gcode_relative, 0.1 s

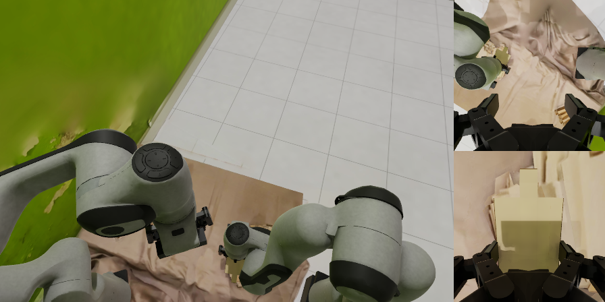R 151 -63 35, 2 -4 -100, -14 -99 3, 73. L 98 88 506, -4 1 -100, -32 95 2, 85. Camera -91 -14 1173, 54 0 -84, 1 -100 1

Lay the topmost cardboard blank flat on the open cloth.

T1 G91 G1 X0.2 Y2.5 Z9.5 A0.0 B0.0 C0.0 S62.0
